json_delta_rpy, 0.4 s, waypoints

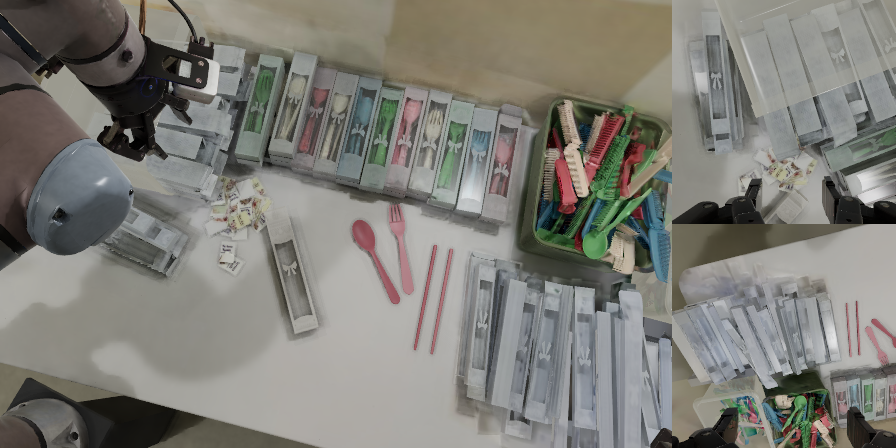R 371 -373 401, 44 1 -90, 4 100 3, 87. L 484 263 247, 1 -5 -100, 99 -12 1, 52. Camera 310 -59 856, 24 11 -96, 42 -91 0

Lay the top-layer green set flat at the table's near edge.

{"left": {"position": {"x": 71.5, "y": -31.4, "z": -109.1}, "rotation": {"roll": 2.7, "pitch": 0.3, "yaw": -52.8}, "grip": 0.60}}
